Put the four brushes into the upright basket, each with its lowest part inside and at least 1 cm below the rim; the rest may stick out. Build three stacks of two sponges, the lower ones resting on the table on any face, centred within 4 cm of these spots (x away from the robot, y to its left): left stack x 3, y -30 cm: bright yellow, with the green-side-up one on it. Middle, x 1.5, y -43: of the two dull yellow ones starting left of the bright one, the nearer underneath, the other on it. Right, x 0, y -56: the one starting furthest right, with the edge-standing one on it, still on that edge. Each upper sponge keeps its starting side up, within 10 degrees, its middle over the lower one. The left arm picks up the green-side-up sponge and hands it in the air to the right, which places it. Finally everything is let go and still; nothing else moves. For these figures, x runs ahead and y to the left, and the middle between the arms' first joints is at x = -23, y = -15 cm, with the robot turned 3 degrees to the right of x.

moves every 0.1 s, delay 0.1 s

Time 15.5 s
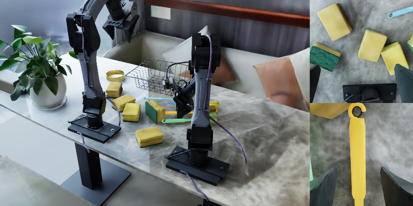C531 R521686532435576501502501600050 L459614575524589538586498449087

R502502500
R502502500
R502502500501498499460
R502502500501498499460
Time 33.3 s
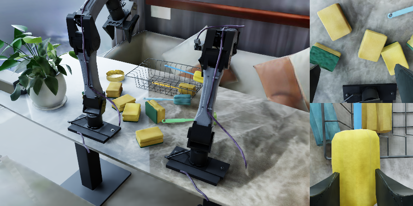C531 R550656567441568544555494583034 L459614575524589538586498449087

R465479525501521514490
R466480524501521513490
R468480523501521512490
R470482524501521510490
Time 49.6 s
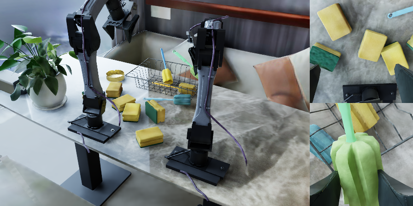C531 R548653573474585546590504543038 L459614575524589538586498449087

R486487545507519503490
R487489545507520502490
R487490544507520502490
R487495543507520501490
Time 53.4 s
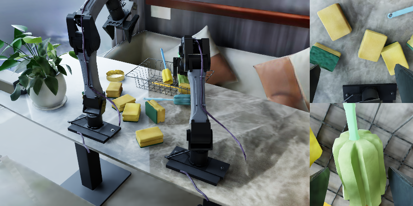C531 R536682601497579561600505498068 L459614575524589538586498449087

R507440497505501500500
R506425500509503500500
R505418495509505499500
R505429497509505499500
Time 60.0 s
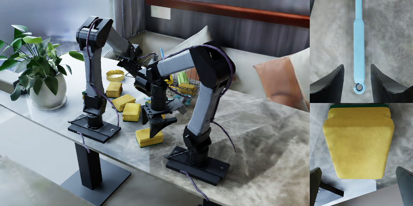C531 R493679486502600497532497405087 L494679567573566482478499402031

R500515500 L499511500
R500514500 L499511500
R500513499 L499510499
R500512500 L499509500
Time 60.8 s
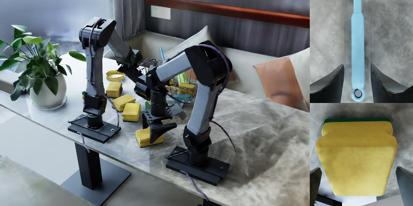C531 R493684486502600497532497405087 L494685567574565483478499402031

R500504500 L498504500
R500504500 L498503499
R500504500 L498503499
R500504501 L498503499
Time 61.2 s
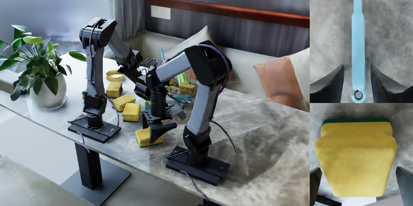C531 R493684486502600497532496405087 L494686567574565483478499402031

R500502500499500499460 L498503499500499501475
R500501500499500499460 L498503499500499500475
R500500500500500500477 L497503498499499501488
R499499501500500500492 L497502499
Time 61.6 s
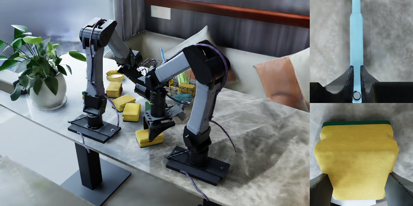C531 R493685486503600496532495406054 L494686568574565483478500402006

R499499501500500500492 L497502499
R499499501500500500492 L497502499
L497502499
L497502499
L497502499
R499499501 L498502499
R499499501 L498502500
R499499501 L498502499
R499499501 L498502499
R499499501 L498502499
R499499501 L498502499
R499499501 L498502499
R499499501 L498502499
L498502499
L498502499
L498502499
L497502499
L497502499
R500489500 L495497493
R501478500 L493491487
R500465501 L491482483
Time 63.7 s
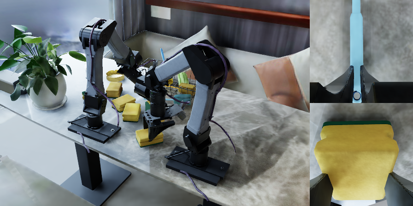C531 R494682486505600494532493406054 L493686565574565482478498402006

R499456503503500502490 L492474485502500500505
R510460504504499503490 L496461490505501498500
R522468504503499503490 L499452493507501496500
R533480503502498502490 L502446497508500495500
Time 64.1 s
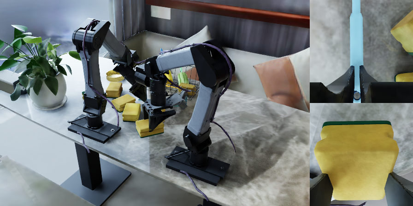C531 R496670486504600495532494406054 L487679556570568479480491402005

R535486503502497502490 L504443501508499494500
R527491501502496502490 L508450508508499494500
R531496498501494501490 L509448511509495494500
R537499496500494500490 L507445509508491495500
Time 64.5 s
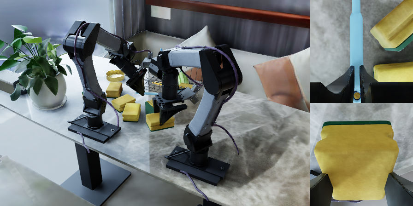C531 R505665488501600497533497406054 L486669554571568482483492402005

R544501494499494499490 L505445510507486496500
R545503492499492499490 L504449512507482497500
R545505491499491499490 L501457512505480499500
R545506490498490499490 L499460513504479499500
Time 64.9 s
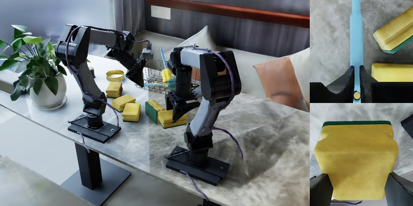C531 R519664490501600499533499406054 L485658554572570496499495400005

R545507489498489499490 L497461517504479500500
R544507488498489499490 L495462519504479500500
R543507488498489499490 L493465520505479501500
R542506488498489500490 L491468521505479501500
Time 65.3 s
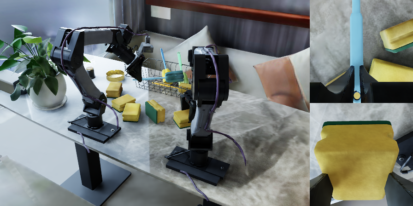C531 R534664489502600499535498407054 L481653557567573510521495402005

R542507489498489500490 L490471523505479502500
R541507491498488500490 L489473525505479502500
R541505495499488500490 L489474526504479503500
R542503497500489500490 L488476528504479503500
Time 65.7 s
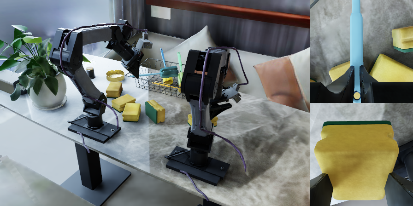C531 R547666487500600495540496408054 L477650560559578522540496408005

R544502499501490499490 L489479530503479504500
R544502499502490499490 L489480530502479505500
R544502498501491499490 L492481531501479505500
R544502498501491499490 L494480532502479505500
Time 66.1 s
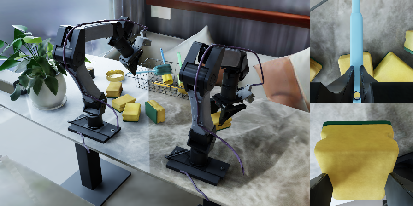C531 R561667487500600496545497411054 L474650566547584529558496418005

R544502499501492499490 L496481532501479505500
R544502498501492499490 L498481531501479505500
R544503498501493499490 L500483531500480505500
R544504498501493499490 L502485530500480504500
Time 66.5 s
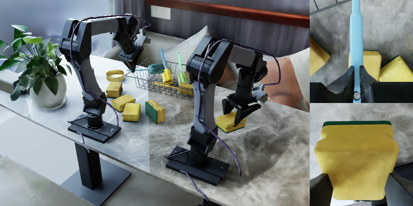C531 R575668487500600497549497413054 L471650573531590532574498433005

R544506498501494499490 L506489529500481504500
R543507497500494499490 L507492528499482504500
R543510497500495499490 L509498526500485503500
R542512497500496499490 L509502525502487501500
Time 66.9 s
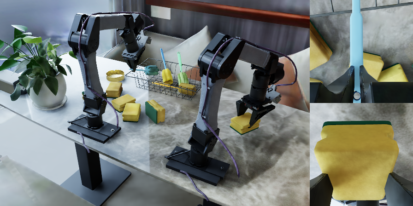C531 R589670488500600497553498415054 L472653578519594528585499447005

R538516496500497499490 L509503520504491500500
R532517496 L510500519506495498500
R522513495 L509496515506498498500
R517513496 L507499511505499498500
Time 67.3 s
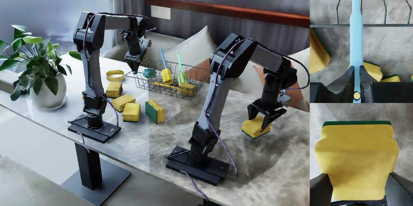C531 R599676488500600497555498417055 L473657581516594529589500454005

R515513496 L506502509504500499500
R513513496 L506502508503500499500
R509512495 L506501508503501499500
R508510495 L506500508504501499500
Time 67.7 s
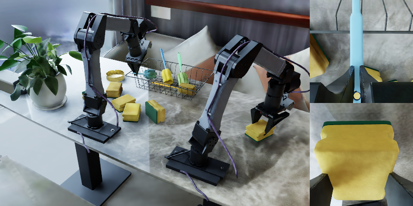C531 R602679488501600498556498417055 L474660582515594529589500455005

R506510495 L506500507504501499500
R505510494 L505498507504501499500
R503511494 L505498508504501499500
R502512493 L505498508504501499500
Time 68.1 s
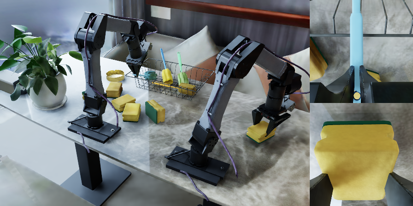C531 R604681489502600499556498417055 L474661582515594529589500454005

R500512493 L505498508504501499500
R498511492 L505496507504501499500
R497509491499501503490 L505495508504501499500
R496509491498501503533 L505494508504500499529
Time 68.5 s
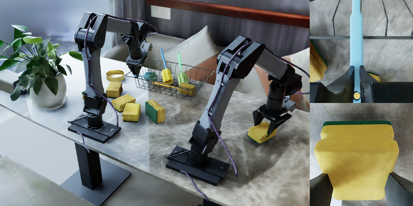C531 R605682489503600499556498417055 L474662582515594529589500454005

R496508491498501503533 L505494508504500499529
R496508491498501502522 L505494508504501499518
R496507492 L504494506503501499500
R497504495 L503494505
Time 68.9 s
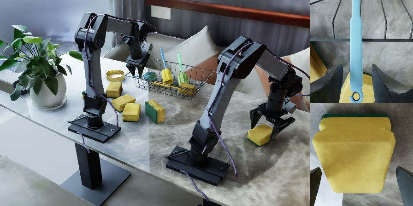C531 R604683488501600498556498417087 L475662582516594531589500454033

R499502498 L502495505
L502495505
L502495504
L502495503
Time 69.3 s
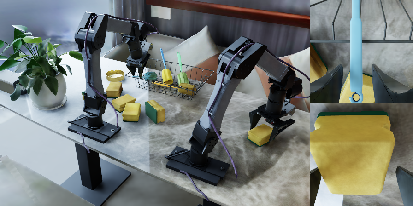C531 R604684487501600498556498417087 L475662583516594531589500454033

L501496502
L501498501
hold
hold
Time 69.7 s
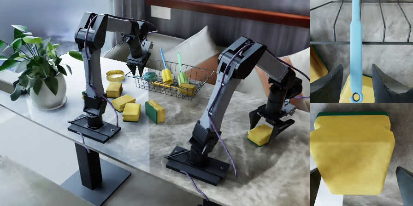C531 R604684487500600498556498417087 L476661583517593532589500454033

hold
R500488500
R499477501
R500461503501499499500
R506448507503498495500
R499445513505495492500
R489446517506493490500
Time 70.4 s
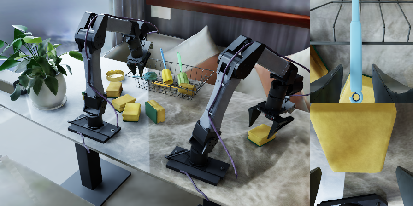C531 R601675486495600495556499417087 L476661583517593532589500454033

R477455521506489490500
R471464524507486491500
R464474522507484492486
R458482518506482495486
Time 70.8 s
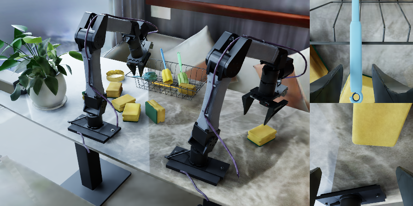C531 R593665492504600500566497425081 L476661583517593532589500454033

R456485517506481495492
R457486518507480495500
R458487519508480494500
R459488519509479495500
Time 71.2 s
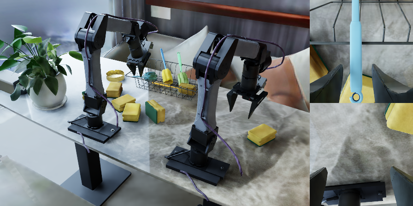C531 R580663497507600505581497441073 L476661583517593532589500454033

R458490519509479496500
R457490519509480497500
R456490519509480497500
R456490519510480498500
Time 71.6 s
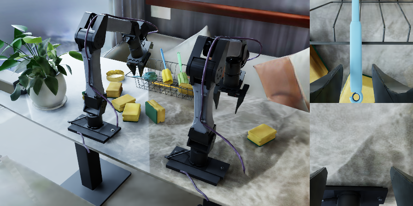C531 R567662503509599512592496462073 L476661583517593532589500454033

R455491518510481499500
R455491517509481500500
R454491517509482501500
R454491517510482501500
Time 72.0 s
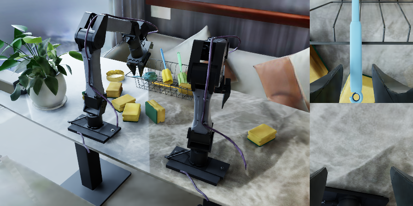C531 R554661510508597521599495485073 L476661583517593532589500454033

R453491516510482502500
R453490515510482502500
R453490515509482503500
R453491514509482504500
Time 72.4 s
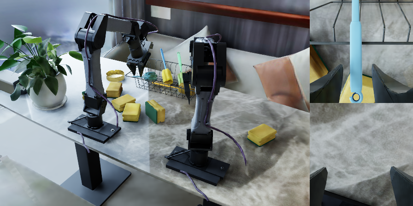C531 R541660516503595530600495506073 L476661583517593532589500454033

R453490514508482504500
R452491514508481504500
R452491515507480505500
R452491516507480505500
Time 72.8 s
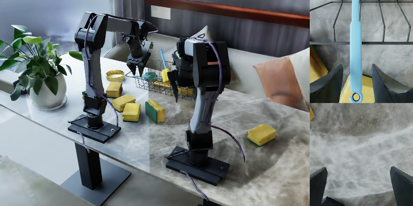C531 R527660521495593536596495526073 L476661583517593532589500454033

R451491517507481505500
R450489520508482506500
R452490519507485506500
R457492517506488505500
